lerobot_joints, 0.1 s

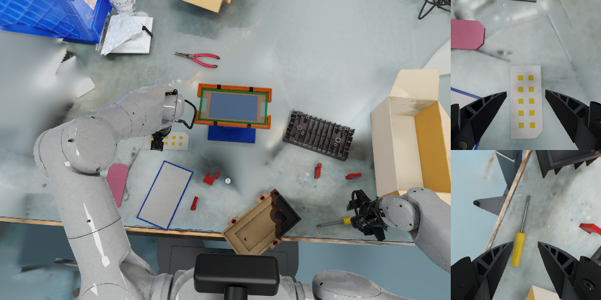R joints -74 26 36 -123 5 -13 44, 217 -382 67, 1 18 -98, 91 41 8, 45. L joints -25 -70 67 -82 125 -29 44, 460 270 42, 0 25 -97, 100 0 0, 81. Camera 99 18 1038, 31 2 -95, 5 -100 0
{"right_j1.pos": -74.0, "right_j2.pos": 26.0, "right_j3.pos": 36.2, "right_j4.pos": -123.2, "right_j5.pos": 5.1, "right_j6.pos": -12.9, "right_j7.pos": 44.2, "right_grip.pos": 50, "left_j1.pos": -24.7, "left_j2.pos": -70.3, "left_j3.pos": 67.5, "left_j4.pos": -82.2, "left_j5.pos": 124.6, "left_j6.pos": -28.9, "left_j7.pos": 44.0, "left_grip.pos": 90}

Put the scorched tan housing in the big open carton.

{"right_j1.pos": -72.8, "right_j2.pos": 24.9, "right_j3.pos": 37.1, "right_j4.pos": -122.8, "right_j5.pos": -2.9, "right_j6.pos": -25.2, "right_j7.pos": 41.2, "right_grip.pos": 51, "left_j1.pos": -25.1, "left_j2.pos": -70.3, "left_j3.pos": 67.6, "left_j4.pos": -82.2, "left_j5.pos": 124.7, "left_j6.pos": -29.0, "left_j7.pos": 44.3, "left_grip.pos": 92}
